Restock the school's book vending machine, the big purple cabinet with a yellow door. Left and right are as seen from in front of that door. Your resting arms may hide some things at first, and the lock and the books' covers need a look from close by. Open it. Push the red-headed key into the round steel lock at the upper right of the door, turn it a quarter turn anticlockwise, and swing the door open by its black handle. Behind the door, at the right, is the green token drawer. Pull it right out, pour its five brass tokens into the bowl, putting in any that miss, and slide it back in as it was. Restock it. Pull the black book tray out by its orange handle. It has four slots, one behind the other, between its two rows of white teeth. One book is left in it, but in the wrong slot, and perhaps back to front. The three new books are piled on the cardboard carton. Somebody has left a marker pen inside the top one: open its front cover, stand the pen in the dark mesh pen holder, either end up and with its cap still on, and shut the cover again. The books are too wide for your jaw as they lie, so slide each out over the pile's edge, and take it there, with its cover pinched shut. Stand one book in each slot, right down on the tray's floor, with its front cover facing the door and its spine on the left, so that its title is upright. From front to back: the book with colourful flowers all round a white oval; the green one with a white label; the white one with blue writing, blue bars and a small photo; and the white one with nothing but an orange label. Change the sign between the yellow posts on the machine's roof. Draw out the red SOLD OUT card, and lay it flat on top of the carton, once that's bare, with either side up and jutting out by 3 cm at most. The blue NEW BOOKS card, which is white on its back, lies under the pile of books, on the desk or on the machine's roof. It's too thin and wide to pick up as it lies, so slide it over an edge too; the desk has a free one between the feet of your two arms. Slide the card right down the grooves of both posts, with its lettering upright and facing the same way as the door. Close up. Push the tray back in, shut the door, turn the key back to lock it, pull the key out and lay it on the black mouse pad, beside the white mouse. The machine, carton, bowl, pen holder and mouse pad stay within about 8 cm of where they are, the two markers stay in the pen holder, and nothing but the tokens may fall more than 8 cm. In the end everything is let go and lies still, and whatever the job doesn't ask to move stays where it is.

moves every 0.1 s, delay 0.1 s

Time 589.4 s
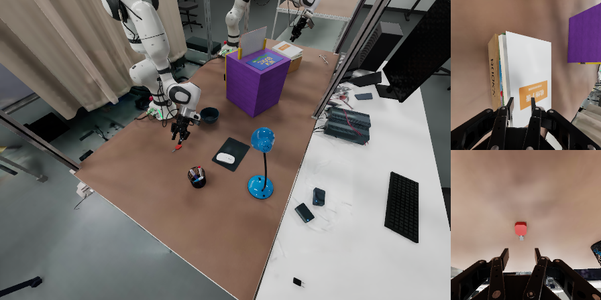C554 R419700410460577450578500437055e401546473 L653661683455582464433443452037e572564705

R498502500 L521488516501498503500
R498502500 L516497512502498504500
R499501500 L512504509502498504500
L509509506502498504500
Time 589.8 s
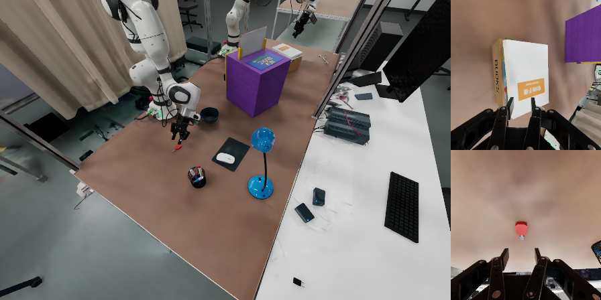C554 R418700410460577450578500437055e401546474 L657655686455582464433442453037e574566707

L507511505502498503500
L506510505502497503500
L505509506502497503500
L505507506502497503500
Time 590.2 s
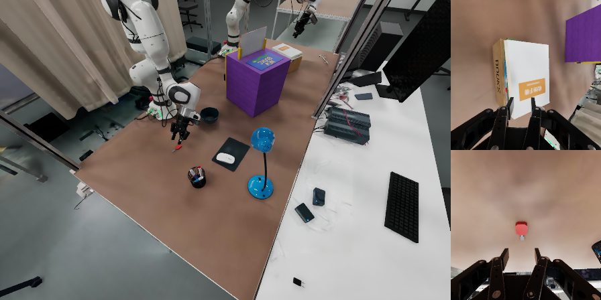C554 R418700410460577450578500437055e401546474 L658656686454581464434442453037e576567707

L504505505501498502500
L502502502
hold
L500498498
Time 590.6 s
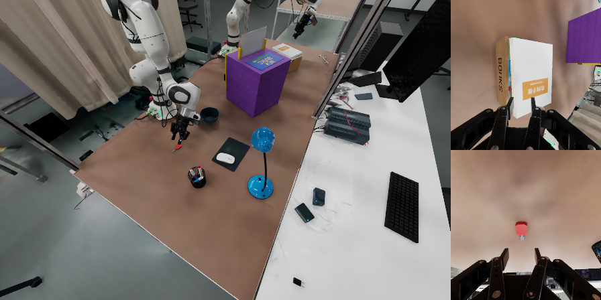C554 R418700410460577450578500437055e401546474 L659658687453581464436441451037e578569707

L499498498
hold
hold
L498500501
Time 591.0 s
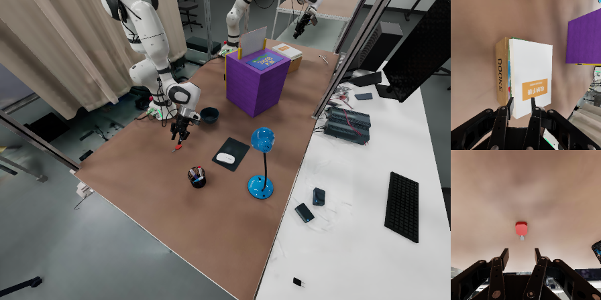C554 R418700410460577450578500437055e401546473 L660657687453581464436441451037e578570707

L498500501
L498500501
L498500501
L498500501
R500508500500500501491 L498500501
R500515501500501501491 L498500501
R500521501500501500493 L498500501
R502524499
R503525496
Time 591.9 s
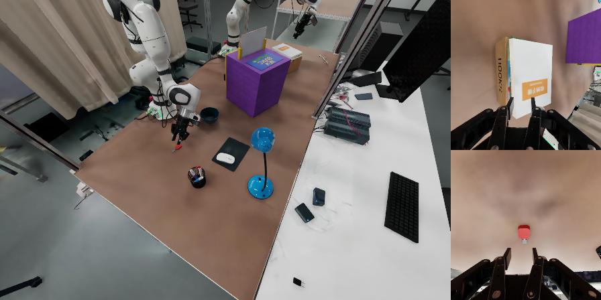C554 R417704411459577451577500436046e404547471 L659657687453581464436441451037e578570707

R504524495
R504523494
R504521494
R505517495
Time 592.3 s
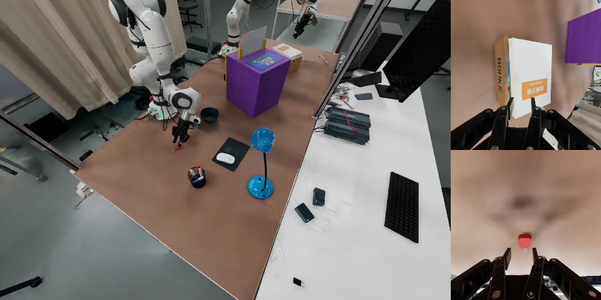C554 R417710411459577451577501436046e410549466 L659657687453580464436441451037e578569707

R505514495
R505509495
R505506495
R505503496
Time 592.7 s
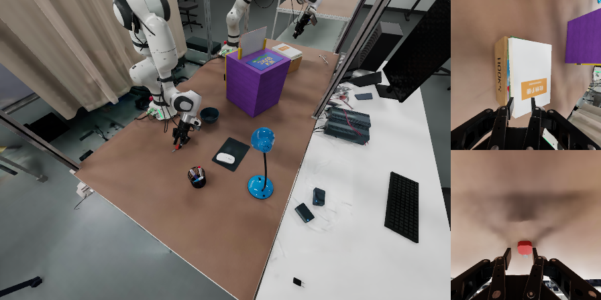C554 R417713411458577452576501436046e414552463 L659657687453580464436440451037e578569707

R505502496
R505501496
R505501496
R504501497499500500460
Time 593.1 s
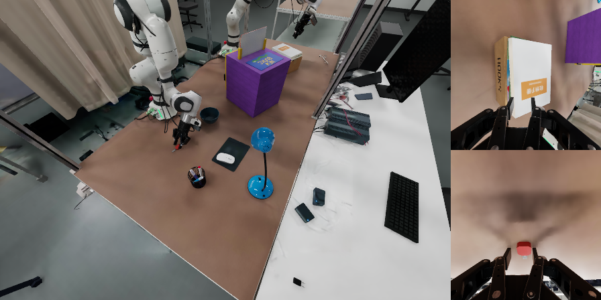C554 R417714411459577451577501436046e415552463 L659657687453580464436440451037e578569707

R503501498499500500460
R502501499499500500460
R501501500500500501467
R500500500500500501472
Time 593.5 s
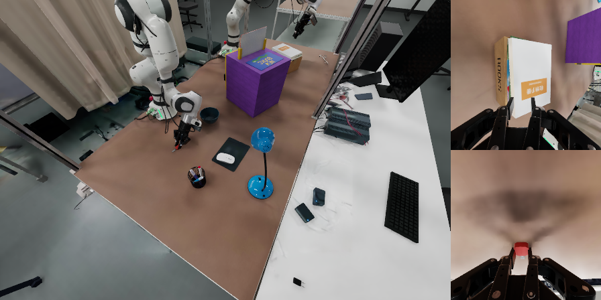C554 R418714410459577451577500436028e415552463 L659657687453580464436441451037e578569707

R500500500500500501472
R500500500500500501472
hold
R500487500 L492497494500503499508
R500475501 L483493488499506497508
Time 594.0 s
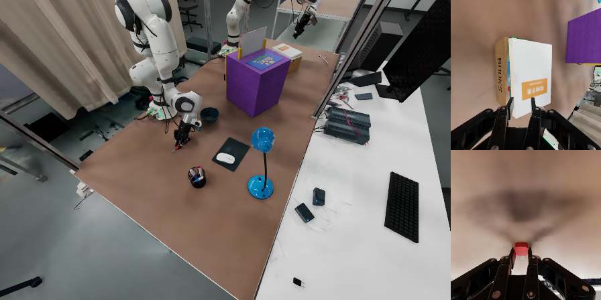C554 R418714410459577451577500436028e415552463 L659657687453581464436441451037e577569707

R501460502497501501490 L466486476497512495506
R502447503494501501490 L451478467496516492500
R512442515489501500490 L437472459494520490500
R520443526485500499490 L426468454493522489500
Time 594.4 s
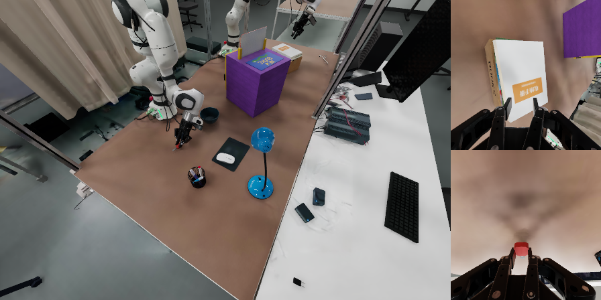C554 R421707409458574448576498435028e412550467 L652655680453582468428443461045e571563705

R535450543481499496490 L420466453493524489500
R545457554479499494490 L418467454492524488500
R550465563478497490490 L418468455492524488500
R551471565478496488490 L419470456492524487500
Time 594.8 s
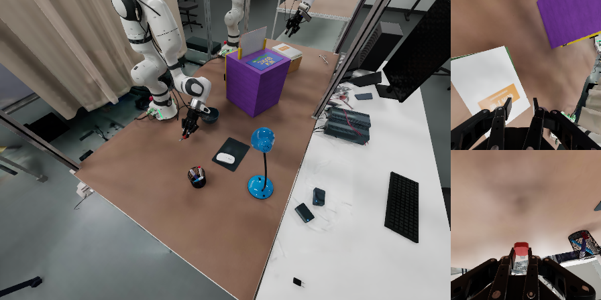C554 R435695420462565435578484439028e407546479 L632645665454585473415449484045e552551707

R549474566480493484490 L421471457493524487500
R549476566481492482490 L423471458493524487500
R546478569484490481490 L425471458493524487500
R543479571485488480490 L427471458493524487500
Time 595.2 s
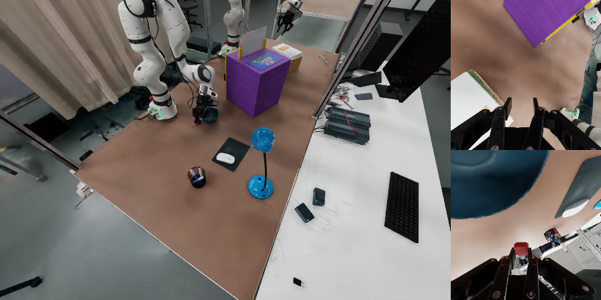C554 R453688441480555419579460453028e409546488 L609637650458588478409459511045e533544713

R538480574487486478490 L428472459493523487500
R534479576489484477490 L429472458493523487500
R529478578491482477490 L431472458493523486500
R526477579492480477490 L431471457493523486500
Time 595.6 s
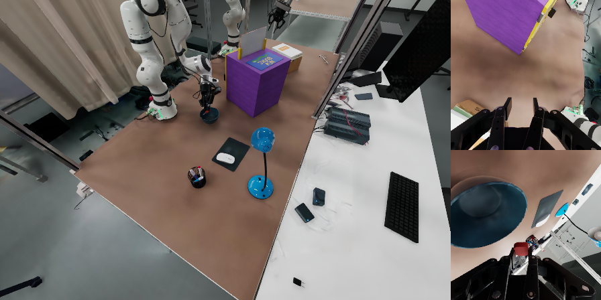C554 R467683466508547412573437473028e411547496 L587628636463591481411472537045e519543720

R523475580493478476490 L432471456493523487500
R522474580495477476490 L432471455493523487500
R520474581496475476490 L436472456493522489500
R518473581498474477490 L440474457493521490500
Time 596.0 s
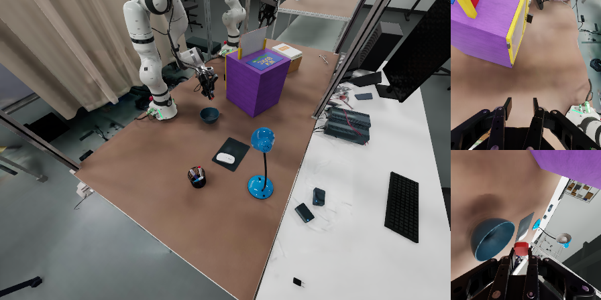C554 R474677492539537416560420493028e410548504 L566620623471594483421486560045e510544726

R515473582499474478490 L449477463494518492500
R513473582501473479490 L458479467495515493500
R510472583502473479490 L470482473496511495500
R509472583503473480490 L479485478497508497500
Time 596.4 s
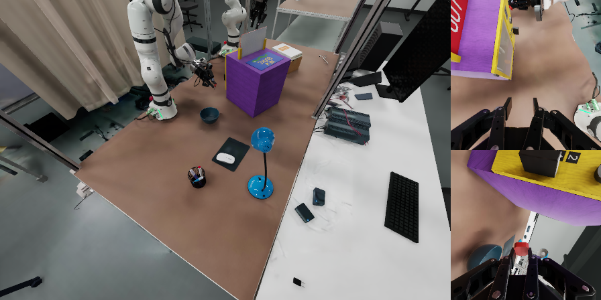C554 R478670520569525432541409507028e410549510 L550615613476596483433497574045e506544729

R507472584504473481490 L489489485498504499500
R506472584505472482490 L495492489
R507473579507473484490 L499494492
R507473574507473486490 L499494492
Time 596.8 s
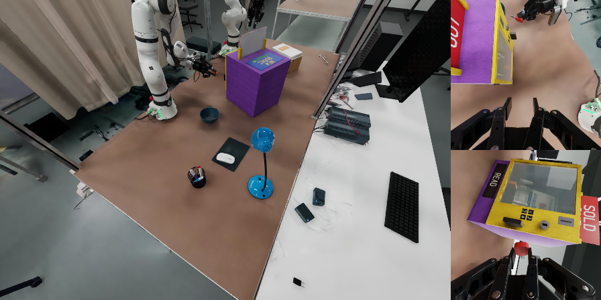C554 R480662548590514458520403511028e410550514 L546613611478596482437500578045e506545730

R510475558508476488490 L499494492
R513477545508478489490 L499495493
R517482522507481491490 L499497494
R520487504506483493490 L499499495
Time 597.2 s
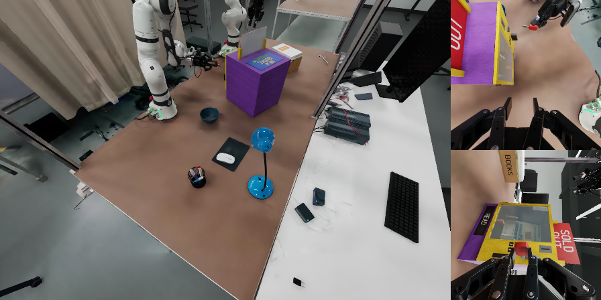C554 R482656568599505484506400504028e409551516 L546611610478596481438501578045e506545729

R523492483503488496490 L500501497
R525492470501493497490
R523491466500496498490
R520491467 L499499502
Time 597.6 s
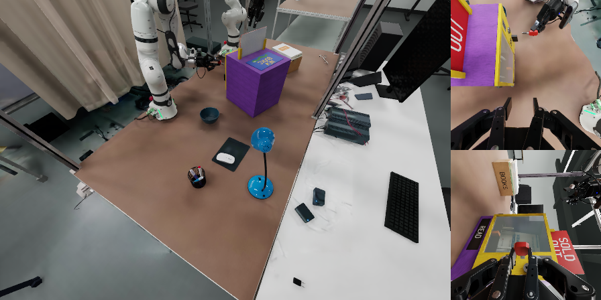C554 R488655569600502496502400499028e409550513 L546612608477596481438500578045e507544728

R516491470 L499499503
R514492471 L498499503
R510492476 L498499503
R507492481 L498499503
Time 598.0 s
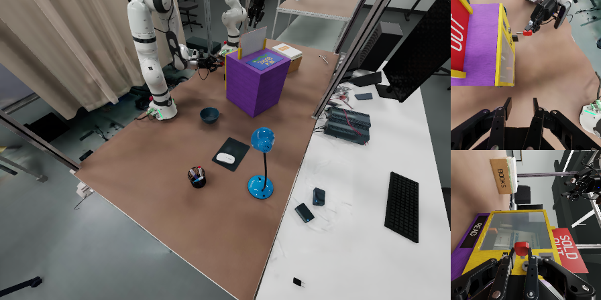C554 R492655564600501497501400499028e407549511 L546612608477596481437500578045e507544728

R504493484 L498499503
R503493486 L499499503
R503494487 L499499502
R503494487 L500499502
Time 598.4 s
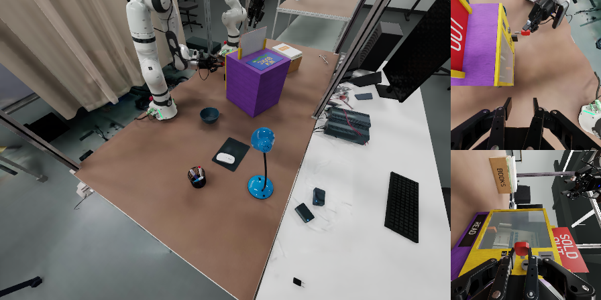C554 R493655563600501497501400499028e406548510 L546612608477596482437500578045e507544728

R503494488
R502494491
R501496496
R500498499
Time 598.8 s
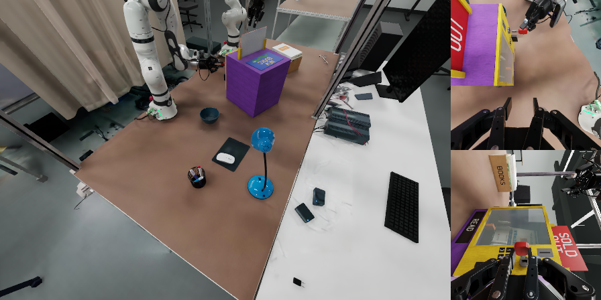C554 R493653559600501498501400500028e404547509 L546611608477596482437500578045e507544728

hold
R500502502
R500502502
R500502502
R500502502
R500502502
R500502502
R500502502
R500502502
R500502501
R501502499500502500490
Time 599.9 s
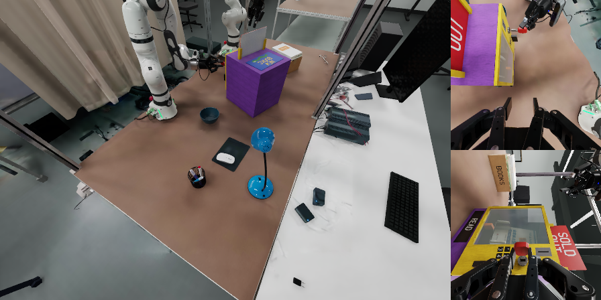C554 R493653559600500498500400500028e402547508 L546611609477596482437500578045e507544728

R502501498
R503501496
R504499495
R505499493
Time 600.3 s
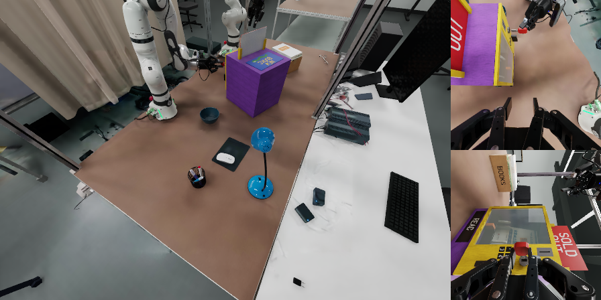C554 R493654559600501498501400500028e403547508 L546611609477596482437500578045e507544728

R506498492
R507498491
R507498492
R506498492
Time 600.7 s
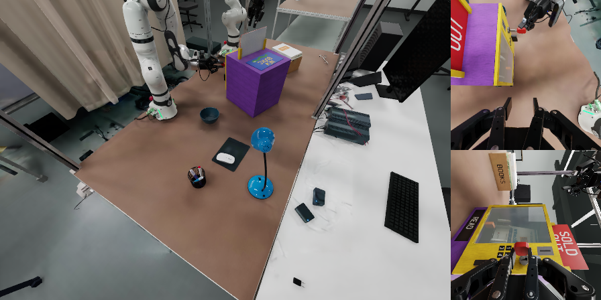C554 R494654558600501497501400500028e403547508 L546611609477596482437500578045e507544728

R505499493
R504499494
R503499494
R503499494
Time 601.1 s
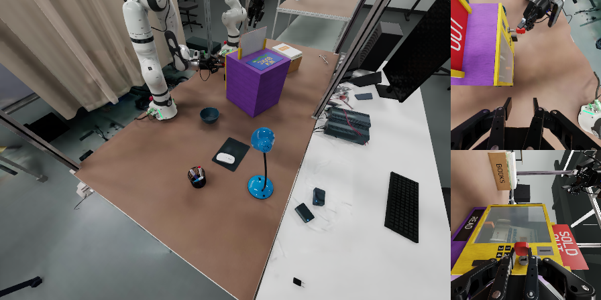C554 R495653558600500497500400500028e403547508 L546611609477596482437500578045e507544728

R503499494
R503499494
R503499494
R503499494
R503499494
R503499494
R502499494
R502499494
R502499494
R500499496
R498499499
R497499501
R495499503
R493499505
R492499507
R492499507
R492499507
R492499507
R492499507
R492500508
R493500510
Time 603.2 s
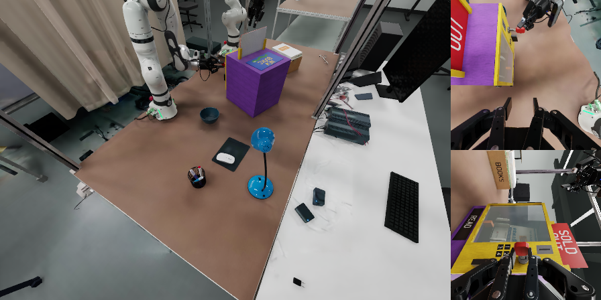C554 R494653557600500496500400500028e403547508 L546611609477596482437500578045e507544728

R495500508
R497500506
R500500503
hold
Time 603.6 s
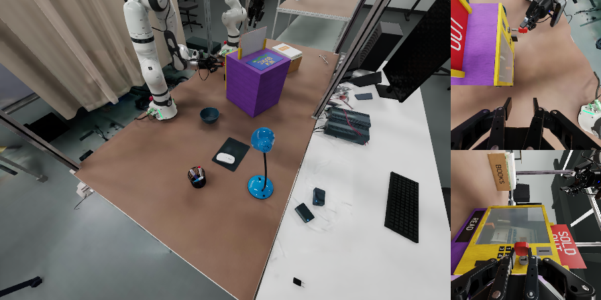C554 R493653559600500496500400499028e404547509 L546611609477596482437500578045e507544728

hold
hold
hold
hold
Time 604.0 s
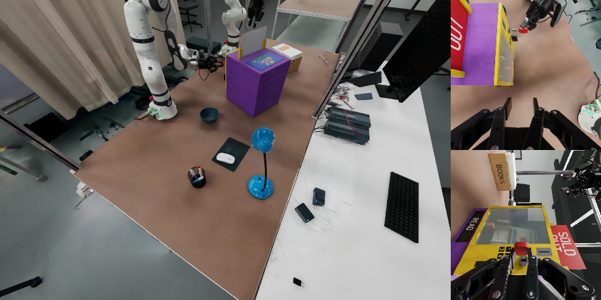C554 R493653560600500496500400500028e404547509 L546611609477596482437500578045e507544728

R502499498
R503499498
R504499497
R505499497
R506499495
R507499495
R507499494
R508499494
R508499494
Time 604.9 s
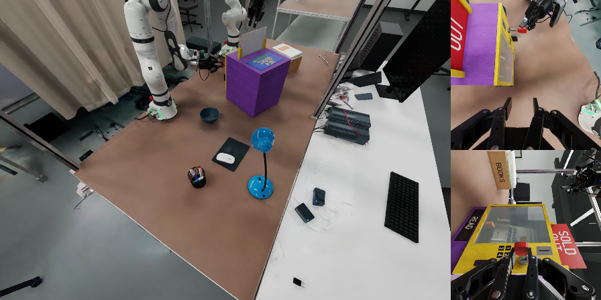C554 R493653559600500495500400500028e404547509 L546611609477596482437500578045e507544728

R508499495
R507499496
R507499496
R506499496
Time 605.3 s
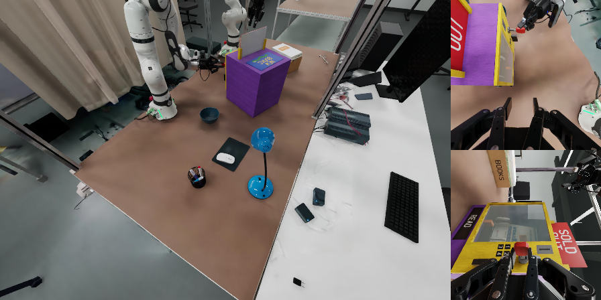C554 R494653557600500494500400500028e405547509 L546611609477596482437500578045e507544728

R506499497
R505500498
R504500498
R504500498
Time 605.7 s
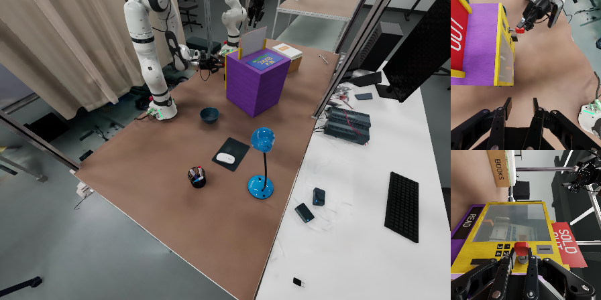C554 R495653557600500494500400501028e405547509 L546611609477596482437500578045e507544728

R504500498
R503500498
R501500498
R501500498
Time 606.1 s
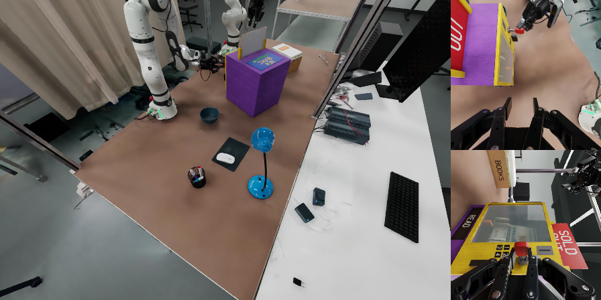C554 R496653557600500495500400501027e405547508 L546611609477596482437500578045e507544728

R500500497
R500500498
R500500498
hold
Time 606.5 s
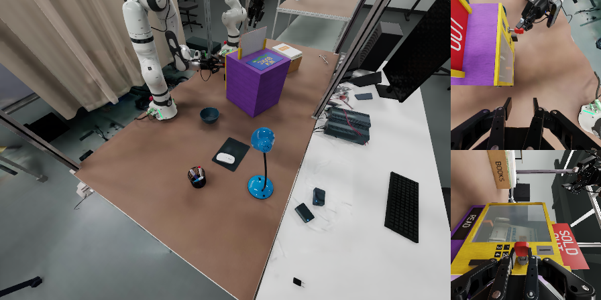C554 R496653556600500496500400501027e404547508 L546611609477596482437500578045e507544728

R498500502
R498500502
R498500502
R499500500
R500500499
R501500497
R502500495
R504500494
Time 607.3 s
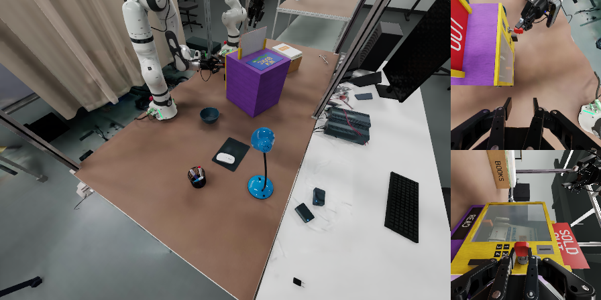C554 R496653556600500496500400500027e404547508 L546611609477596482437500578045e507544728

R505500492
R506500491
R506500491
R505500492
